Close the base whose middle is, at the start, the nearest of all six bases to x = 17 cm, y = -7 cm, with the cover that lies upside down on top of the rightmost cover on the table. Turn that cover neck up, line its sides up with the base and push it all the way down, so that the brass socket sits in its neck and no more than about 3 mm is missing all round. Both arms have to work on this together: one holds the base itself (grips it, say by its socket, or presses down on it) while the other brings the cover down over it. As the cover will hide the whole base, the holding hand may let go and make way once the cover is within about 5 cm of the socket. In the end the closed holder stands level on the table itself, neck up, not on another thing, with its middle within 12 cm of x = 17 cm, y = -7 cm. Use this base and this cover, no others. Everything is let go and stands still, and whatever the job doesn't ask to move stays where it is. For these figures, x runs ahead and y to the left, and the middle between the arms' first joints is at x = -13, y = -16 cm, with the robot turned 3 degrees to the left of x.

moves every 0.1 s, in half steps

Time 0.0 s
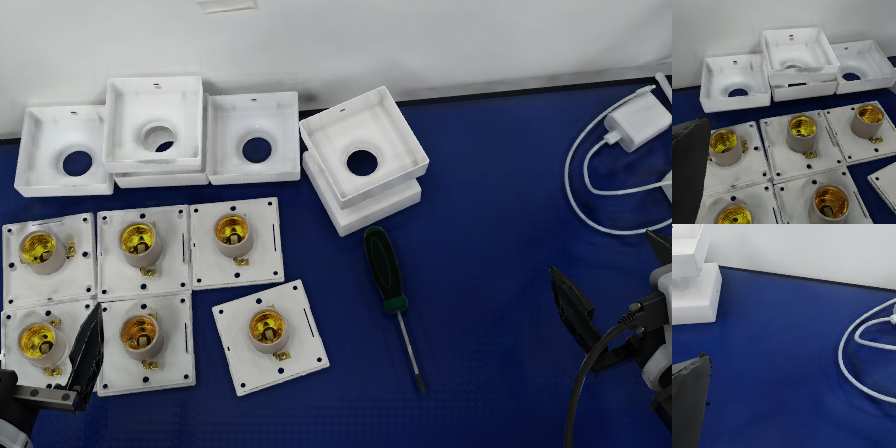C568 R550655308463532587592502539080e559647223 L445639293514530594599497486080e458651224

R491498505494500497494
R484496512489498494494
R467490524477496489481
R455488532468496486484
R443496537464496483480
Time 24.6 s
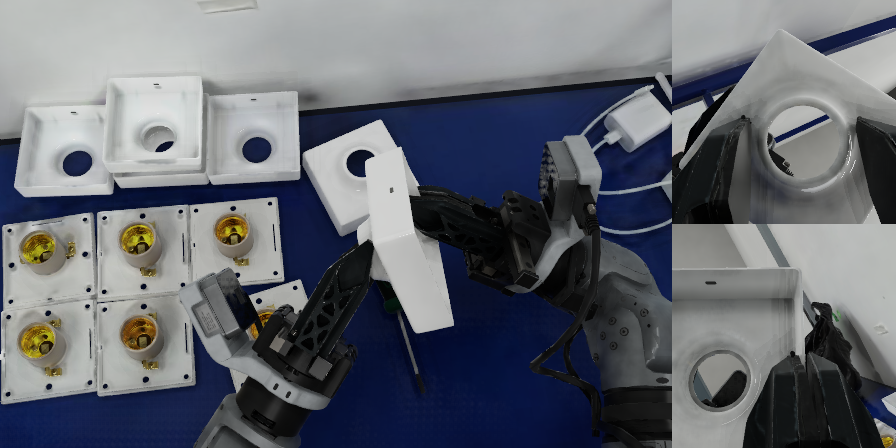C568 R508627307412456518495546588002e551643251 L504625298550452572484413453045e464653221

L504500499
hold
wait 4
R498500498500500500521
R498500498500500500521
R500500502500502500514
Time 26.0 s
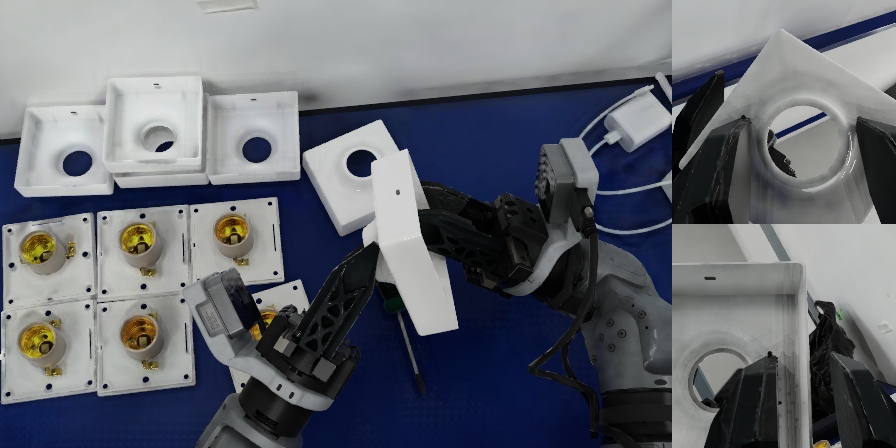C568 R508627307412456517494546588021e551644251 L505625298551452571485413453045e463653221

R518508498 L486504498499500506490
R531520492501500496500 L475508495500502514490
R542528490501500494500 L465510491500504518490
R528536484502502482500 L463514493498506528490
R511540481506504473500 L464516495498506532490
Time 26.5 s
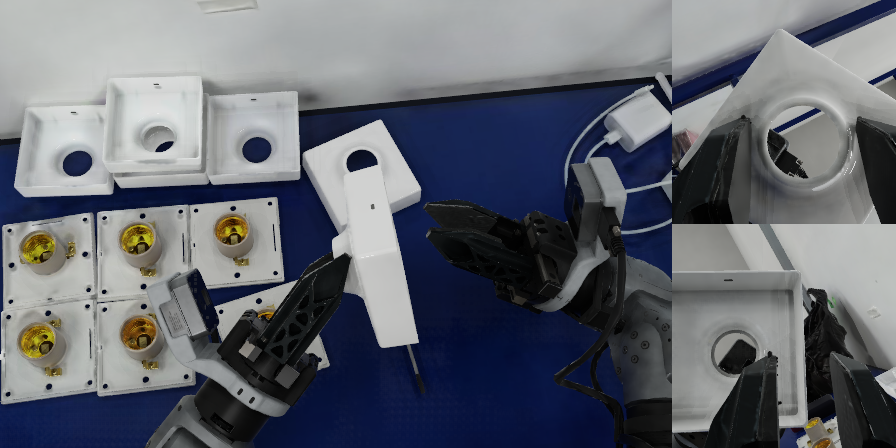C568 R513632305410459518497547588021e554644250 L500628297559460571496412454045e456651221

R491542477509506461495 L468516498499506538490e459482503
R481544477510506457495e531504468 L470514500501506540490e463480507
R477544475510506453494e531502468 L470516500500506542490
R475542474510504455500 L468520500500506546490
R473540474510506457495 L468520500500506544490
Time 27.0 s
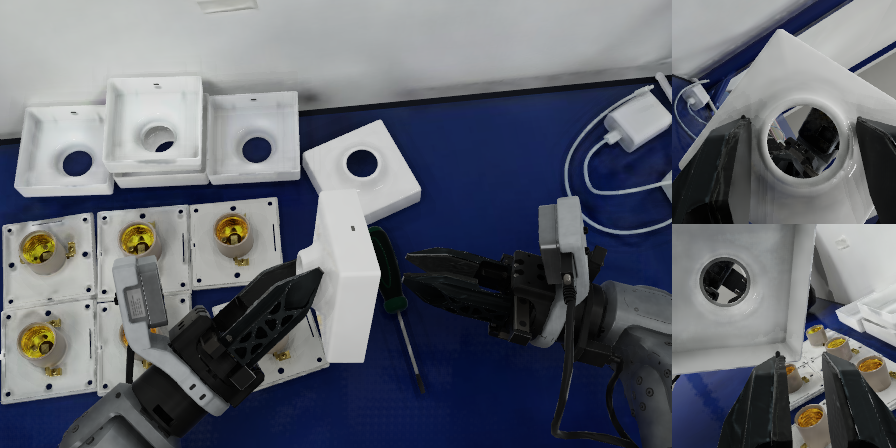C568 R509643299403491522517538591014e559645242 L493634296574486566525415454044e445644223

R477546477508506455500 L467518502500506544490
R477546477508506453500 L467518504500504542490
R479548477506506452500 L465520505500504544490e474470515
R479548475506508452500 L463520505500504544490
R479550475506508452500 L461520507500504546490
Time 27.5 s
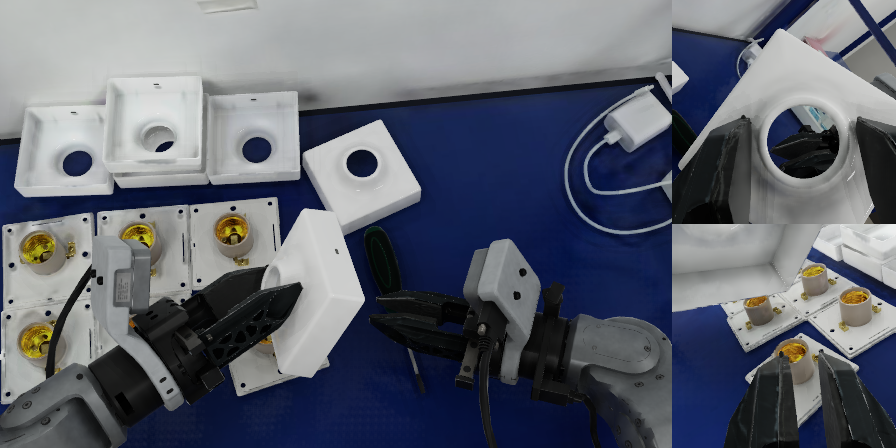C568 R504654294407524527533525591011e561646237 L488638296579512560549427451044e438637226

R481550475508506453495 L459522507500502546490
R483550476508506453495 L459522507502502547490
R485550476506508454500 L461522505500502546490
R485550476506508454500 L461520505500504546490
R491540481505506464496 L461520505500504544490
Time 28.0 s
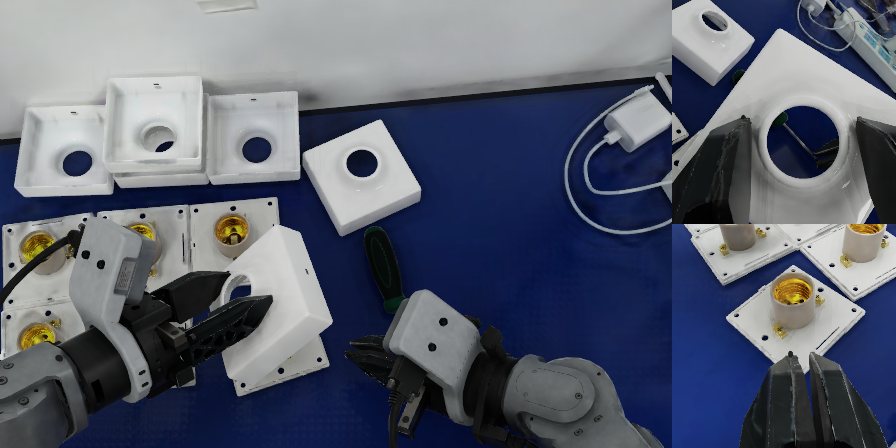C568 R499664289421551533542507590002e561646236 L481644296573540556568449448044e433629230

R492528485504504474500 L461522505500504546490
R497516494502504486500 L459520505502502547490
R500508498501502492500 L459520507502502547490
L459518507502502545490
L461514507501502540490
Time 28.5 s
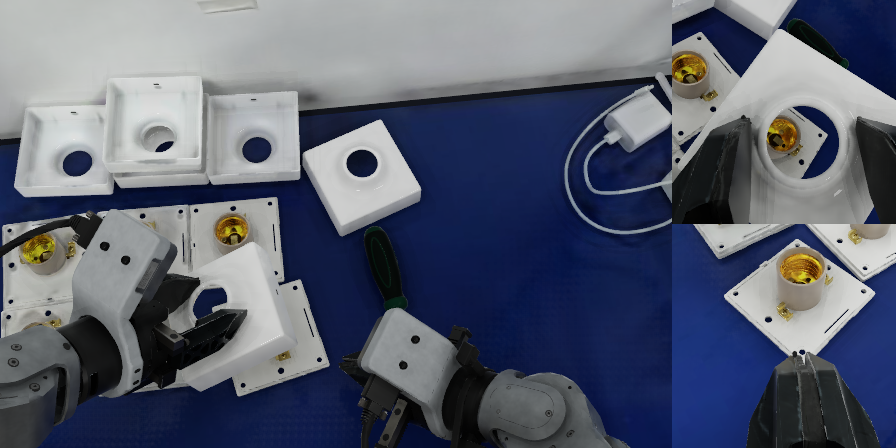C568 R498666288426558534543502590000e560646237 L476649296560561552577471444044e431623233

L467510506500500532490
L469508508500498526490
L471506508503498525490
L470504510505498525490
L472500510505498523490
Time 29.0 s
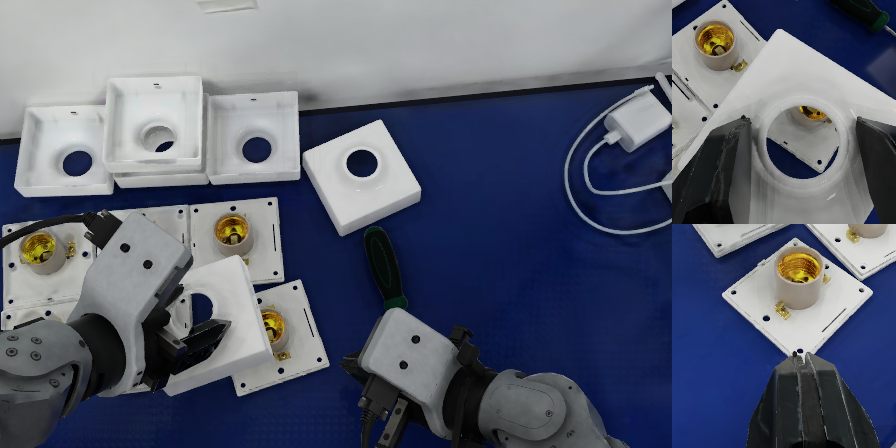C568 R499666288426558535543502590000e560646237 L472652295547573549579489440044e431620237

L472498510503496521490
L472498510504496519490
L476496511502496512490
L483492510503496505490
L484488512504494501490
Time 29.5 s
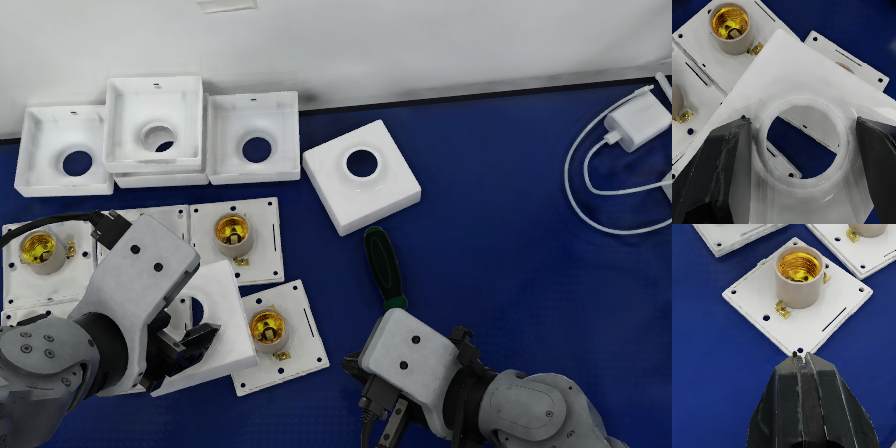C568 R499666288426558535543502590000e560646237 L470654295541578548579496439044e431619238

L486488512504494501490
L486488512506494501490
L486488512506494501490
L488488511504496501490
L493492507
L495496503
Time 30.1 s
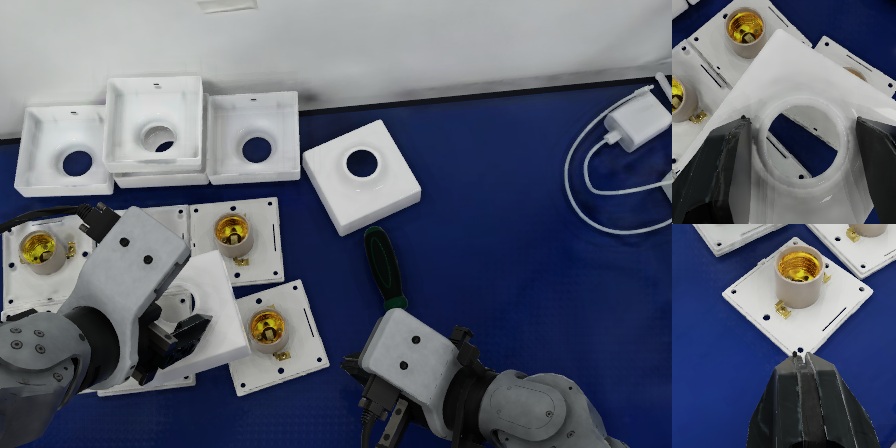C568 R499667288426558535544502590000e560646237 L468653296539577550580497441044e431618238

hold
hold
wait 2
R487514506497500495500
R474526513493500489500
R459544519491500481500
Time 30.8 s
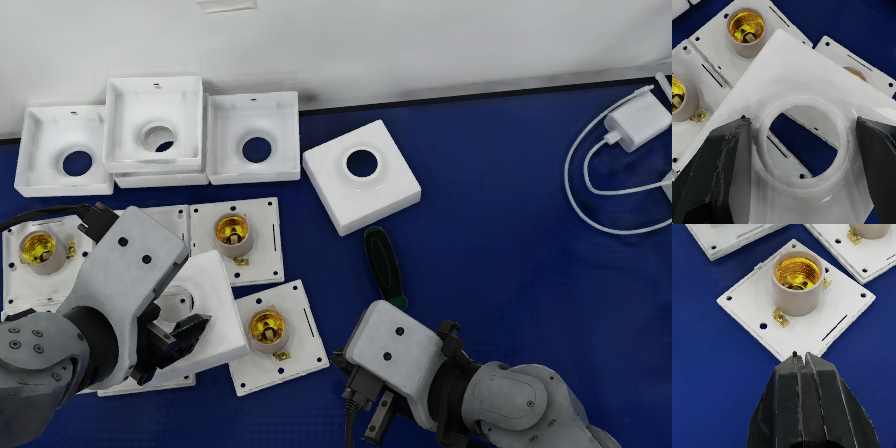C568 R495668290428561534544502590000e557646239 L468652296539577550581497441044e431618238

R455558520487500474500
R466560516489500478500
R479556509490500483500
R492544503495498489500
R494532501
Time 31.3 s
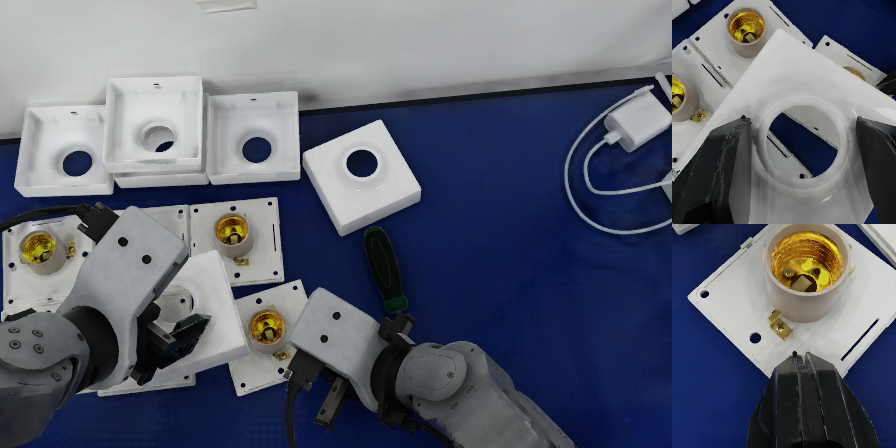C568 R489679292436571530544503590000e549646246 L468652296539577550581497441044e431618238

R498522500
R502522498
R507522495
R507522493495502495500
R514520490495502495500 L518508500
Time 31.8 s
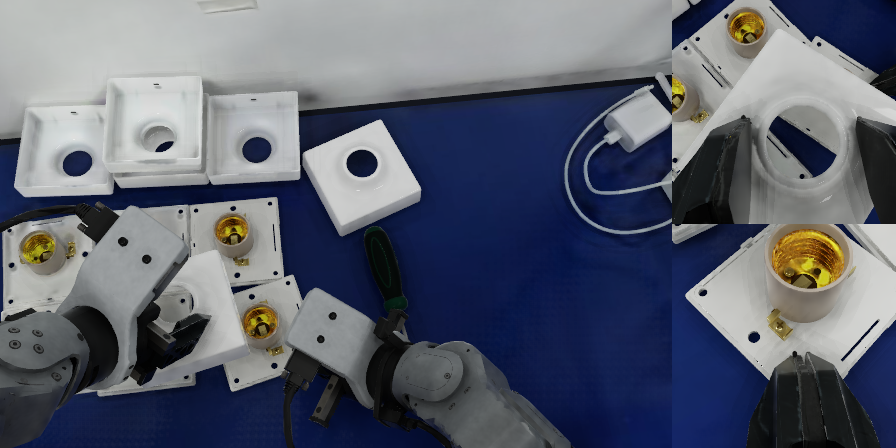C568 R488679293434568531543501590000e549646245 L468653296539577550581498441044e431619238

R520520487495502493500 L534516499502500500490
R524518483495500493500 L557526496e518526519
R533520482493500493500 L570532491502502498490e521530521
R533518482493500493500 L568536491
R533518482493502493500 L564532492
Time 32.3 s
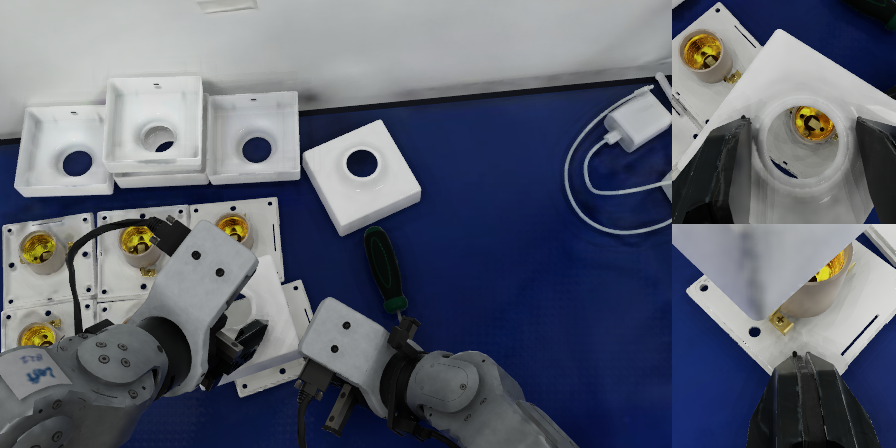C568 R491679292433568532543500590000e552647243 L480658297539576553581500441044e435625242

R532518484493502493500 L541528493
R530518484493502493500 L525526493
R524518487493502495500 L513524494
R519520491493502495500 L510522497
R515518492495502495500 L510514497
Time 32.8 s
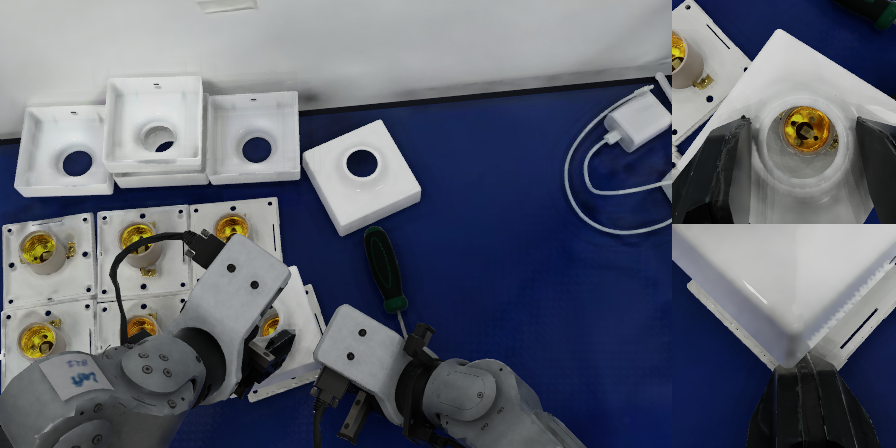C568 R494679290434568532543500590000e554647242 L484663296538576552581500441044e438628243

R515520492495502493500 L508508497
R515512492493502493500 L509504495
R513502492493500493500 L507504495
R524488487493500493500 L507504495
R530476486495500495500 L506502497
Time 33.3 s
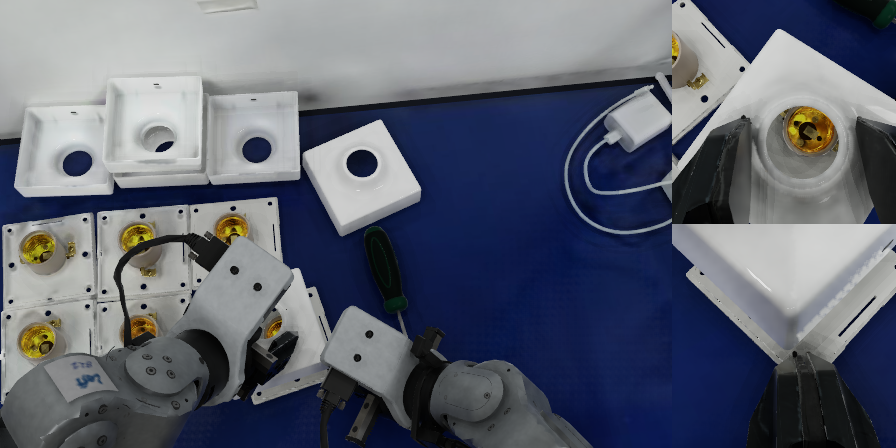C568 R497679289436571530544501590000e556646241 L484663296539576552581499441044e438629243

R535460483501500506500 L506500497
R531454482506500513500 L506500497
R528458484508500515500 L506500497
R515464492508498513500 L505500497
R513470496506498513500 L505500495
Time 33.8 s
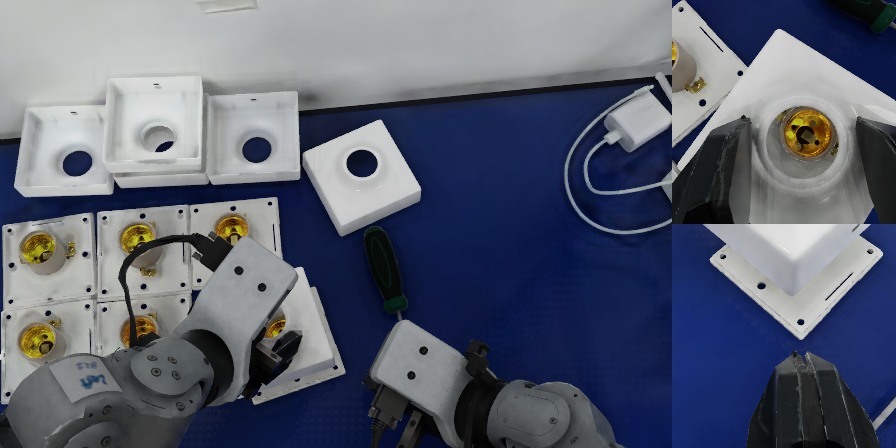C568 R503672286433566532545502589000e562645236 L485663296539576552581500441044e439629243

R511474495505498511500 L505500495
R513478494505498509500 L507500495
R511480495505498509500 L505500495
R509482495505498509500 L505500497
R509482495505498507500 L503500496
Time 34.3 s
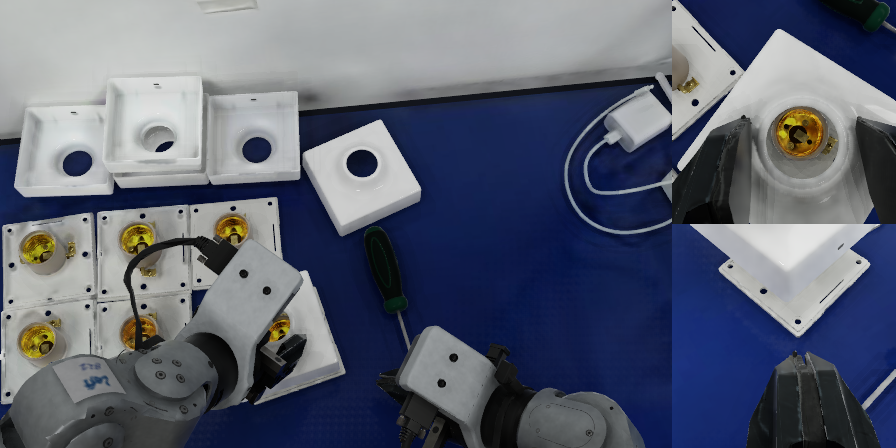C568 R506668284428560534544502590000e565644232 L486663296539576552580499441044e439629243

R509484495503498506500 L502500498
R507486495503498506500
R505492497
R502494498
hold
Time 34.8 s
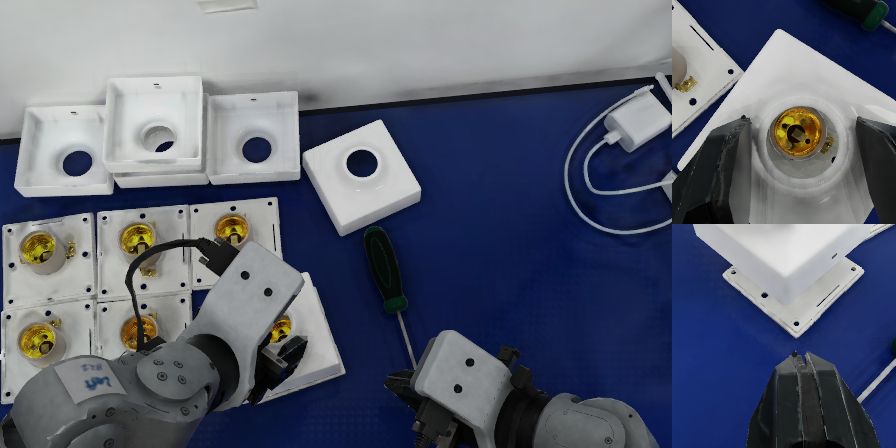C568 R507666284426557535544501590000e567644230 L486663295539576552580499441044e439629243

hold
hold
hold
hold
hold
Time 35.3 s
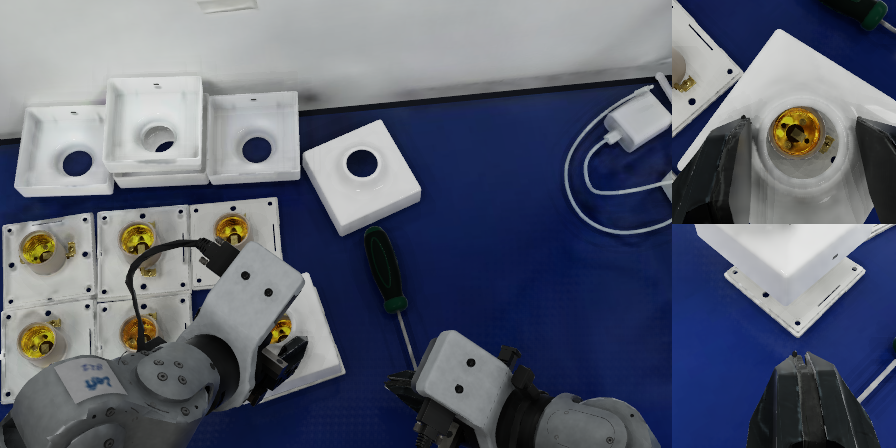C568 R507666284426557535544502590000e567644230 L486663295539576552580499440044e439630242

L499504496511498493490
L499508492518498486490
L497508494527498481490
L498504500531498480490
L499510504524500489490
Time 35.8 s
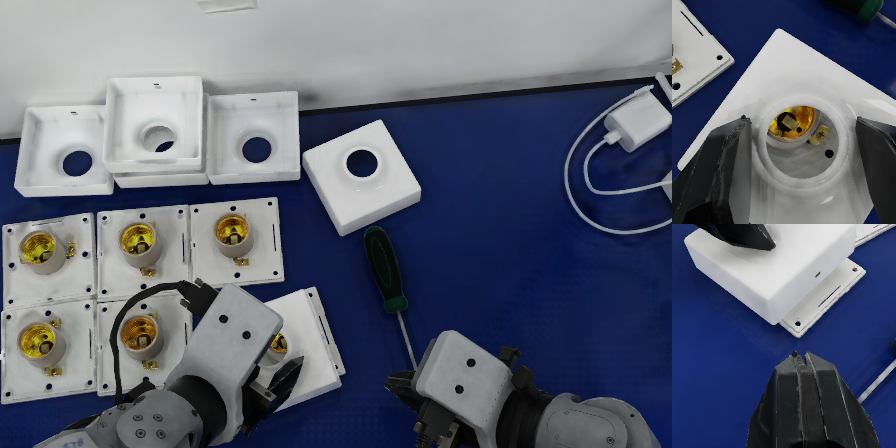C568 R507666284426557535544502590000e567644230 L485668292545566560582496443044e436633232

L503514508515502496490
L503518506506502501490
L500526502
L498520502
L497516504
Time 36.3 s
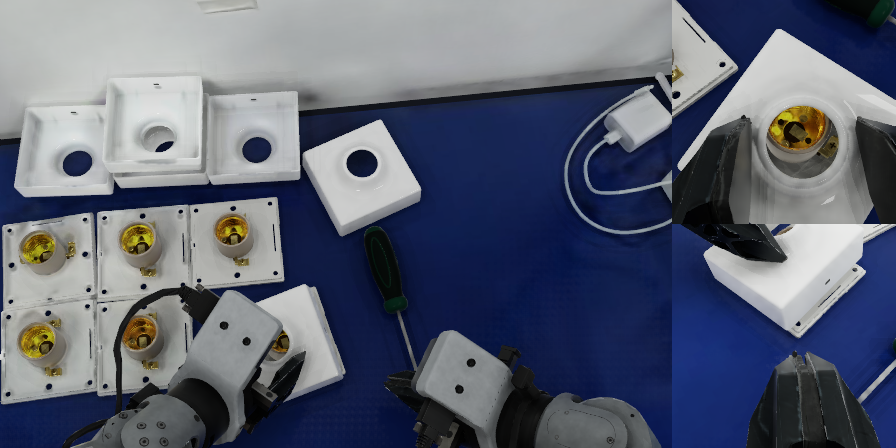C568 R507666284426557535544502590000e567644230 L485671294546562563582498442044e437634231

L499510506
L501506510
L503506510
L505506511
L507506507
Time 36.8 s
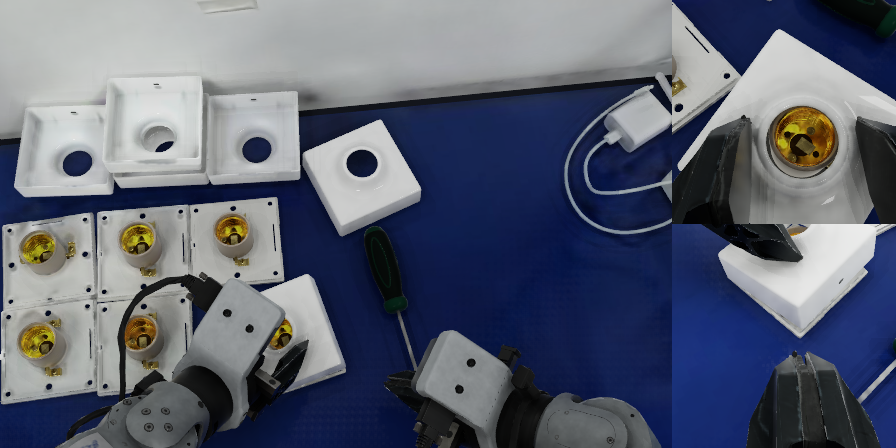C568 R507666284426557535544502590000e567644230 L486671297547562563582497442044e438635233

L507508505497502504490
L506512503491502509490
L504516503486500512490
L502518498484500514490
L503520496482500514490
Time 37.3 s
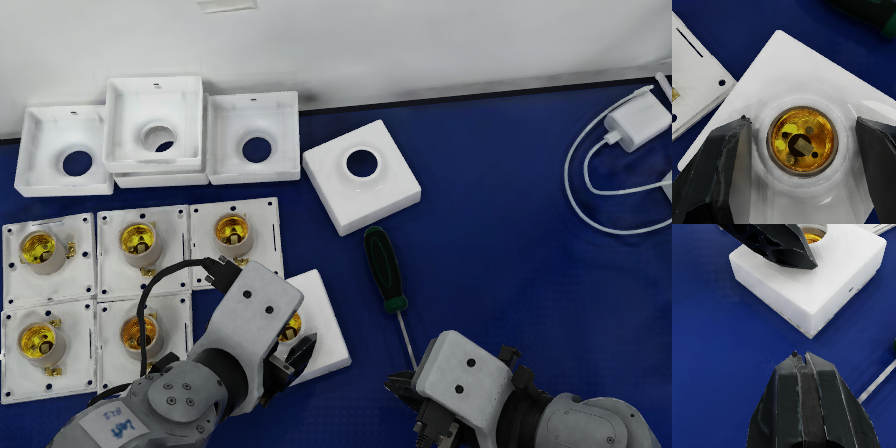C568 R507666284426557535544502590000e567644230 L488672298543569559581499442044e440635238

L503520496482500514490
L501522496484500514490
L497520494489500509490
L495522489491502505490
L495520489494502503490
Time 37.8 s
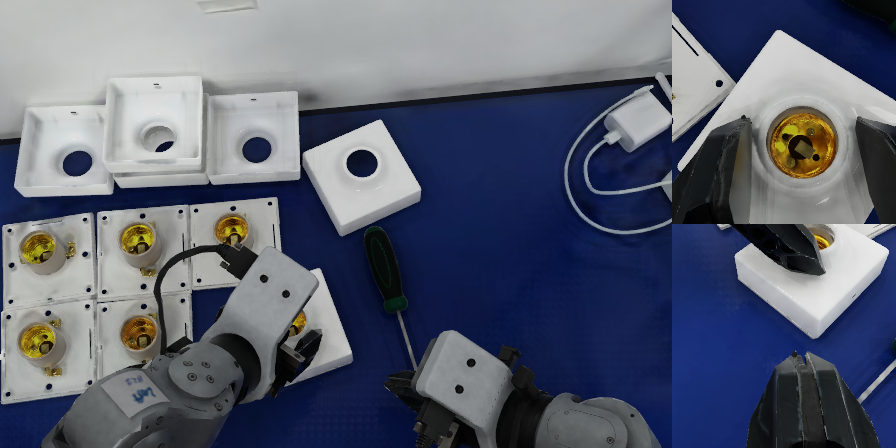C568 R507666284426557535544502590000e567644230 L489673299539574555582500442044e443635242

L493520489494502503490
L496520487494500503490
L494520485493500505490
L494520485493500505490
L496520485494502503490
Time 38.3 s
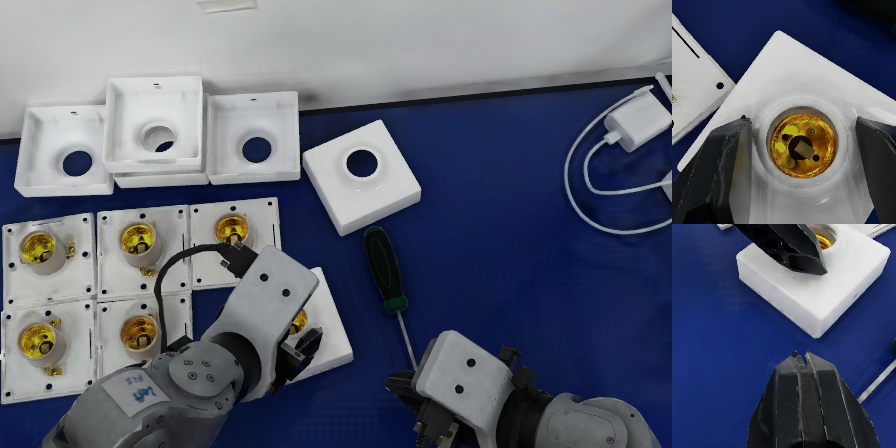C568 R507666284426557535544502590000e567644230 L489673300539573556582500442044e443635242

L494520485494502503490
L494520485494502503490
L494518485494500503490
L494518485493500505490
L496518485491500505490
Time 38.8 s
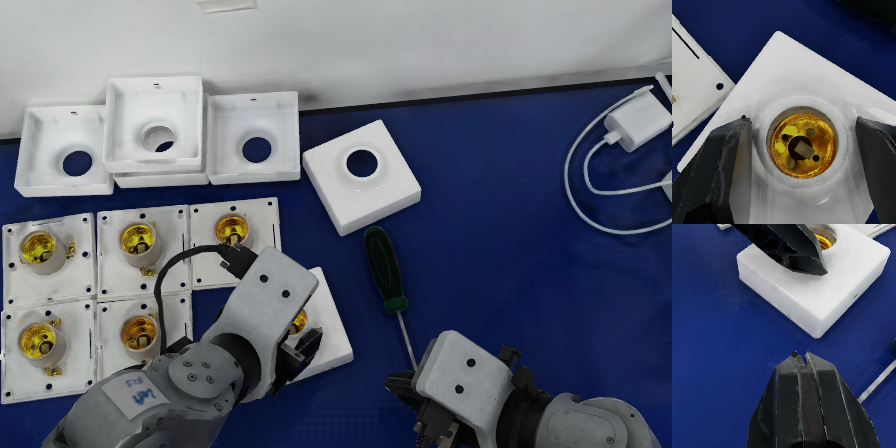C568 R507666284426557535544502590000e567644230 L489673300539573556582500442044e443635242

L496518487493502505490
L494518487494502503490
L494516487494502503490
L494518487492500503490
L494518487492500503490
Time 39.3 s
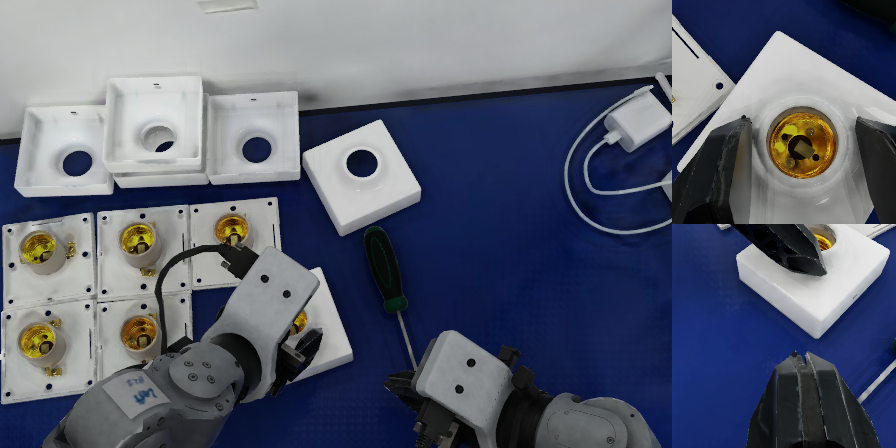C568 R507666284426557535544502590000e567644230 L489673300539573556581501442044e443635242

L494518487494500503490
L495514489
L497510494496500501490
L497506495498500502516
L498498498500500500516
L491482489500500500522
L488464482500500498511
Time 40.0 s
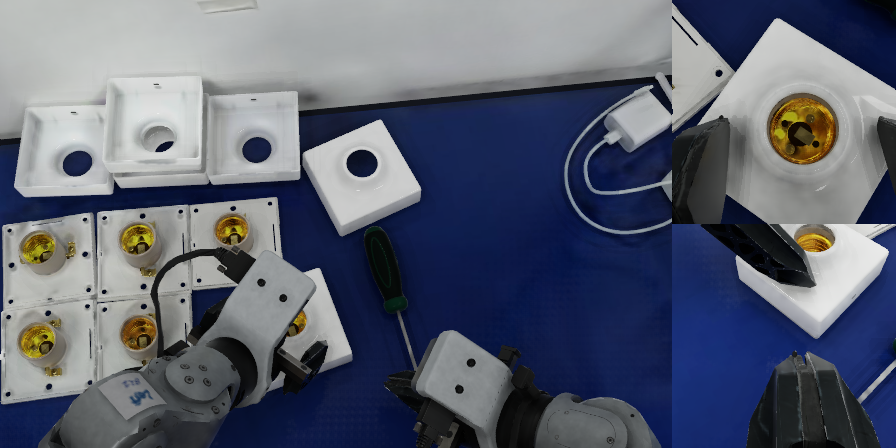C568 R507666284426557535544502590000e567644230 L487673298538575554581500442065e442635242

L485438476502500498513
L486422472502500498508
L488428472502502498508
L491438477503502496505
L495460489
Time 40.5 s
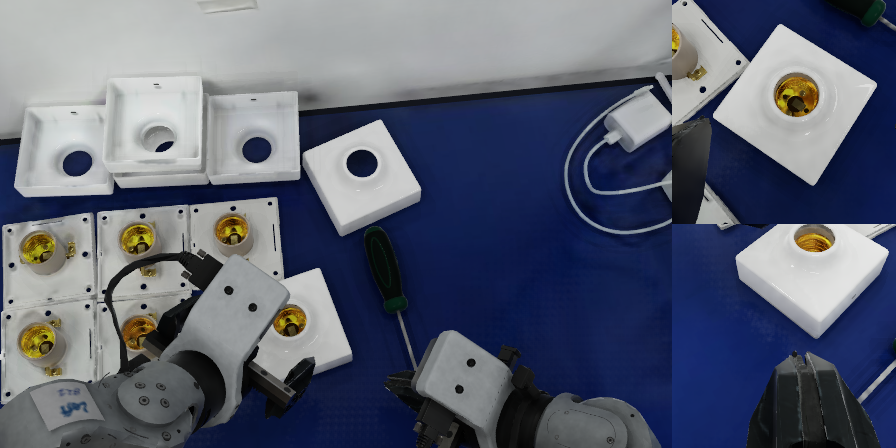C568 R507666284426557535544502590000e567644230 L484660293539574555581500442080e438631240

L501480496
L502490502
L499494504
L499494504
L499494504
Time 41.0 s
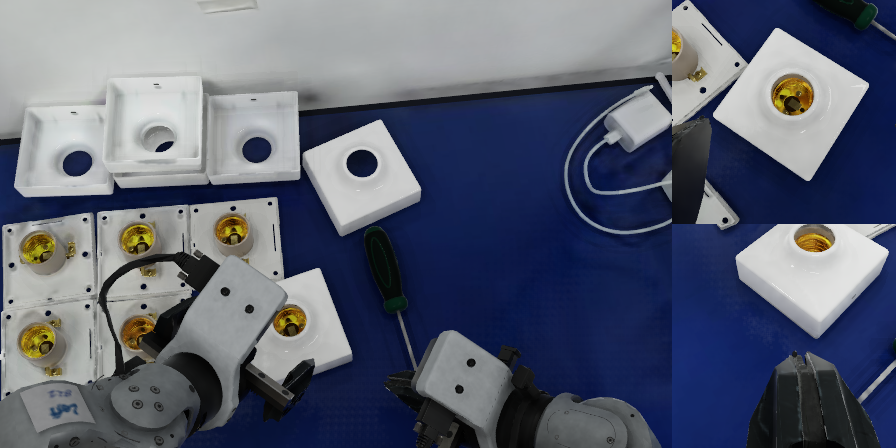C568 R507666284426557535544502590000e567644230 L484659292539574555581500442080e437630240

L499496504
L500496502
hold
hold
hold
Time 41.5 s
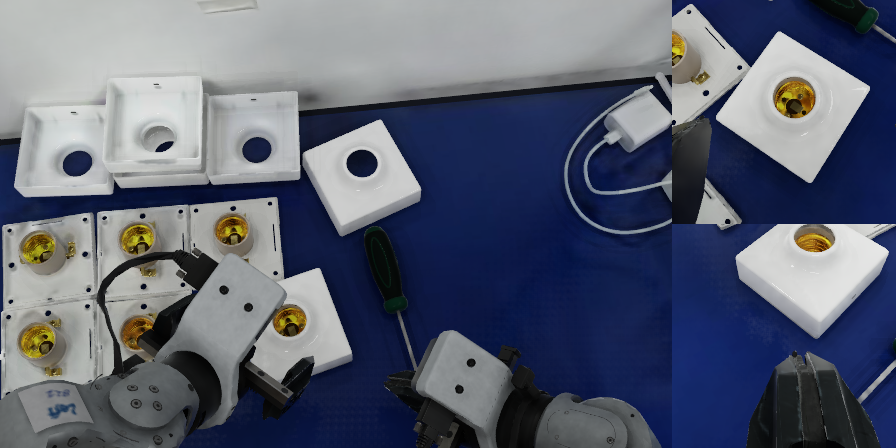C568 R507666284426557535544502590000e567644230 L484658292540573555581500442080e437630240

hold
hold
hold
hold
hold
